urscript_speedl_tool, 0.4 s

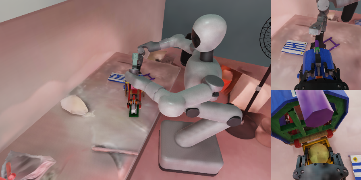R 1 935 1201, -21 70 -68, -96 0 29, 53. L -2 761 1063, 3 51 86, 100 0 -4, 24. Camera 1016, 0 66 75, 100 0 0

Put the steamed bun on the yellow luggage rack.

speedl(in_tool([0.012, -0.001, -0.015, 0.00, 0.00, 0.00]), a=5) # right
rq_move(44) # right
speedl(in_tool([0.000, 0.000, 0.000, 0.00, 0.00, 0.00]), a=5) # left
rq_move(169) # left
